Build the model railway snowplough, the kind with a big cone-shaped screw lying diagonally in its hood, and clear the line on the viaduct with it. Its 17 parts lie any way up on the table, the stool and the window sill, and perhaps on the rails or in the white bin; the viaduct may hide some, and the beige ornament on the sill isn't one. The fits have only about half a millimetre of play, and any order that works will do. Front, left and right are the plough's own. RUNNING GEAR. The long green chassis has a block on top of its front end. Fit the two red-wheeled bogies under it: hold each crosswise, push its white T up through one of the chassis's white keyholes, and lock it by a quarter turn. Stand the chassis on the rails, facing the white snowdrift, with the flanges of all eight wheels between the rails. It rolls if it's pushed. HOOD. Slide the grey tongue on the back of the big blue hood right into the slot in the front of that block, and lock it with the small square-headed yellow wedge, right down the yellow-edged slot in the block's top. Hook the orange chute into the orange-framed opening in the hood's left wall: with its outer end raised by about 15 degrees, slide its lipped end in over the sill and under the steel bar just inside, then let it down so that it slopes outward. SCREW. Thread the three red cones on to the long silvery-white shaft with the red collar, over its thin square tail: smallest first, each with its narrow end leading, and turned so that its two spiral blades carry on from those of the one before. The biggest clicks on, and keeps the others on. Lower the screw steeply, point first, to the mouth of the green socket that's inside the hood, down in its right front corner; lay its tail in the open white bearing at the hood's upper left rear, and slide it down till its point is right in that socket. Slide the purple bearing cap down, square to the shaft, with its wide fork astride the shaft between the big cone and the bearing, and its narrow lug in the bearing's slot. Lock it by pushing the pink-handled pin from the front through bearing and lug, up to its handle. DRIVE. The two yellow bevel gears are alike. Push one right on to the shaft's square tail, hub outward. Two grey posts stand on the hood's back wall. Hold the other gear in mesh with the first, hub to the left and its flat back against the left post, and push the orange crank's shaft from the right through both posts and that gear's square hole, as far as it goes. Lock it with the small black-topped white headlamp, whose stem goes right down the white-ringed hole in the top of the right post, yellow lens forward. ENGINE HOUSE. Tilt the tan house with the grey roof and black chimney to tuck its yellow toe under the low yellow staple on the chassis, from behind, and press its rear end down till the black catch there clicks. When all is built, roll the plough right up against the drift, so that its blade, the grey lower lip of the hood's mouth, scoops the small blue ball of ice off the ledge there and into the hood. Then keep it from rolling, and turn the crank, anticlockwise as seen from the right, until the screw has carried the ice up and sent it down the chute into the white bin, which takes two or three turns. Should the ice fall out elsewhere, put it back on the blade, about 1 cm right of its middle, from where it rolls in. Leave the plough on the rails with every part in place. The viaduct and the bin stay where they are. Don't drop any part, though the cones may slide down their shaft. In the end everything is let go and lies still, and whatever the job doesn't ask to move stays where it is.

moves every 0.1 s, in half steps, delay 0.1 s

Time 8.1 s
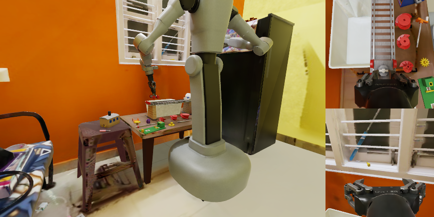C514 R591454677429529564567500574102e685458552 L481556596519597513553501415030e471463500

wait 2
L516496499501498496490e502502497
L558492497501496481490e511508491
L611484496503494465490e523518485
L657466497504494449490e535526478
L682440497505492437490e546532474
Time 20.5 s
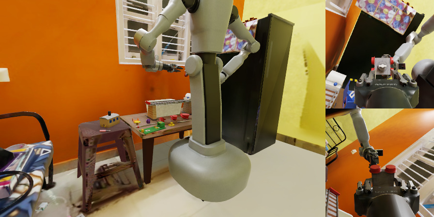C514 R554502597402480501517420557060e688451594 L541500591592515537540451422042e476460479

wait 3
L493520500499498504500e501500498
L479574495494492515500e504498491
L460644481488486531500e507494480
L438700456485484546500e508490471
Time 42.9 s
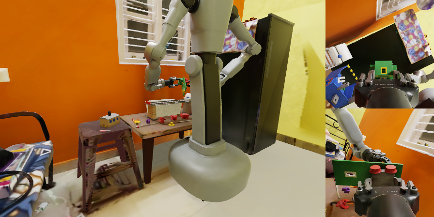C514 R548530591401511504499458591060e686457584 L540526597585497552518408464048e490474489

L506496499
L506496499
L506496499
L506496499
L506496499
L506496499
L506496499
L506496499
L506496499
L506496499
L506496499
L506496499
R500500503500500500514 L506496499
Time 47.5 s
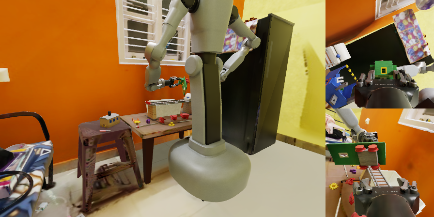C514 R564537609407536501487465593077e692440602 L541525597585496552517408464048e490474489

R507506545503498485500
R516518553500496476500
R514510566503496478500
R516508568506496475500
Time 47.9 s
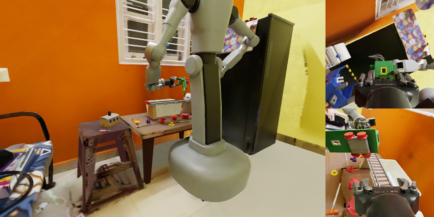C514 R567540619413550499480467592077e692436606 L541525597585496552518408464048e490474489

R521512564505494469500
R512500553505496479500
R514500552505494479500
R525510555505490469500
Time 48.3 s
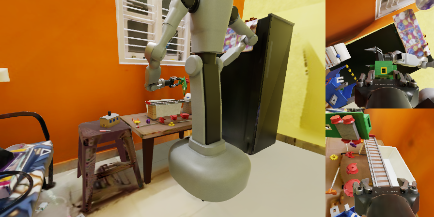C514 R572543630425566497470469590077e691433611 L541525597585496552518408464048e490474489

R525506575510492465500
R522506572509492467500
R522518562506490467500
R519530563508492469500
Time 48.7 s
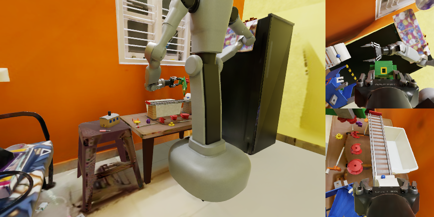C514 R579546643445583496457475587077e688433615 L541525597585496552518408464048e490474489

R519544553505494472500
R517552544503494475500
R511538530503496482500
R507542525502498484500
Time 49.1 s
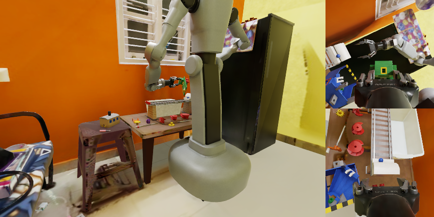C514 R583555653463593497448482583077e681440620 L541525597585496552518408464048e490474489

R513558524501496481500
R511560523502496484500
R512562521500496486500
R513568519502498484500
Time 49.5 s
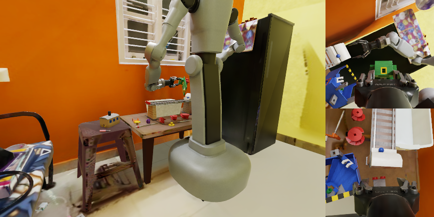C514 R586565658474597497444487582077e673446622 L541525597585496552518408464048e490474489

R510570517502498484500
R506548509500498490500
R506548512500498490500
R512560518502498487500
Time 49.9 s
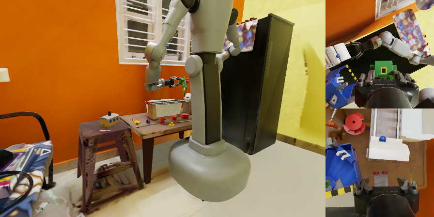C514 R588577661483599498441492581077e665453624 L541525597585496552518408464048e490474489

R508568513500496486500
R507550510500498490500
R506540512500500490500
R509540511501498491500
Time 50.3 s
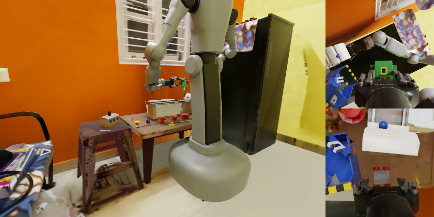C514 R590588664492600499440496580077e655458625 L541525597585496552518408464048e490474489

R503536507500498493500
R507530505499498494500
R503522507501498496500
R504520505
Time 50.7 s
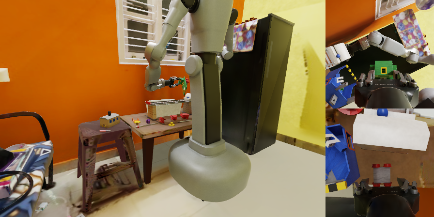C514 R591594666496600499438499579077e649461625 L541525597585496552518408464048e490474489

R500516503500500497500
R500516503501500496500
R499514502
R500516500500498497500
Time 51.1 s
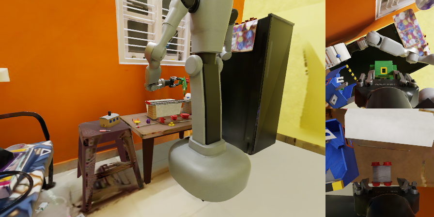C514 R592598667499600499438500579077e646462625 L541525597585496552518408464048e490474489

R502512501
R497504500
hold
hold
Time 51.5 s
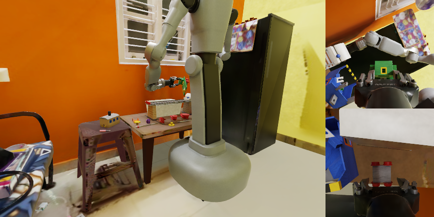C514 R592599667500600499438501578077e643463625 L541525597585496552518408464048e490474489

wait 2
R496520495
R496534495
R499530492
R503524495
R504524498
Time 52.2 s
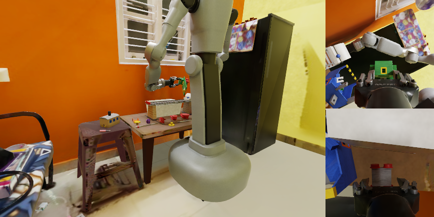C514 R591604666500600499438500578077e639465624 L541525597585496552517408464048e490474489

R502522497
R504518498
R503514500
R502514501
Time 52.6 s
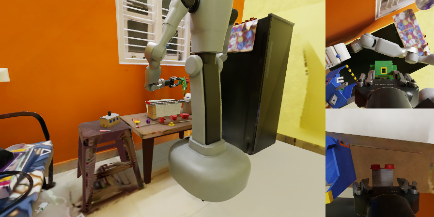C514 R591608666500600499438501578077e635467623 L541525597585496552517408464048e490474489

R500516500
R500514500
R502508501
hold
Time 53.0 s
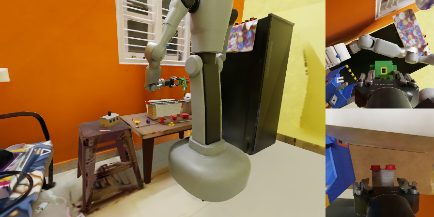C514 R592611666500600499438501578077e633468622 L541525597585496552517408464048e490474489

hold
hold
hold
R498500499500500500460
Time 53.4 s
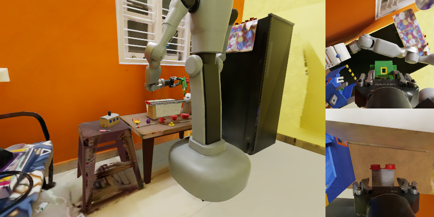C514 R592611666500600499438501578077e632468622 L541525597585496552517408464048e490474489

R498500499500500500460
R500500500500500500460
R500500500500500500460
R500500500500500500460
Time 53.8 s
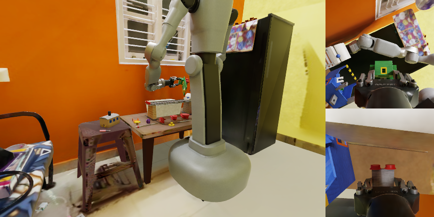C514 R592611666500600499438501578060e632468622 L541525597585496552517408464048e490474489

R500500500500500500460
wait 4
L503492500503498500490e503500492
L507472500516492499490e513500478
L511446498532486500490e527502463
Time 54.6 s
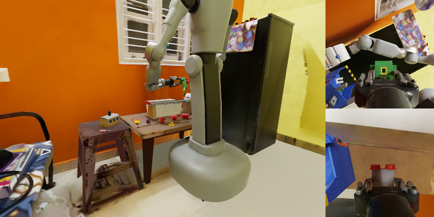C514 R592611666500600499438501578060e632468622 L541524597584494553518409462048e491474488

L513422492543480501490e537500448
L507404487550474502490e544498438
L500396480551470504490e546494435
L495398477549470508490e545490436
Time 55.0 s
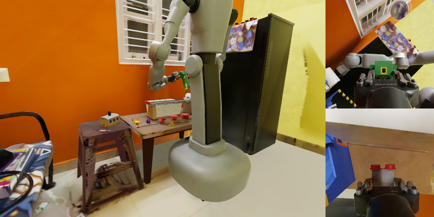C514 R592611666500600499438501578060e632468622 L542508595575478562528426439048e498474478

L490408476543474509490e540488447
L491424479534478507490e532490459
L493454485522486503490e520492475
L500480493509494501490e510498490
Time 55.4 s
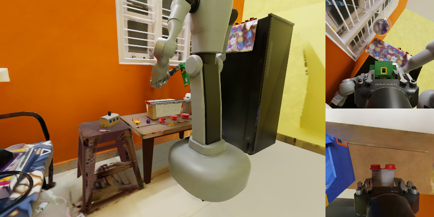C514 R592611666500600499438501578060e632468622 L540492590565464566544447428048e505471468

L502494501
hold
hold
hold
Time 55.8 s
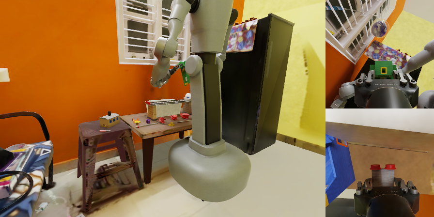C514 R592611666500600499438501578060e633468623 L539491589565463567545448427048e506471467

R500474500
R500448500
R502428497496500499490
R503418490494500498490
R500404486491500496490
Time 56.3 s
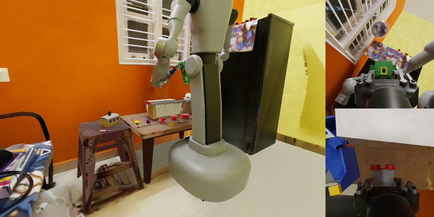C514 R593600665502600497438504578060e642463625 L540490590564463567545449427048e506471467

R504392481486500495490
R507388473484504501490
R513392465483508507490
R524400453480512515490
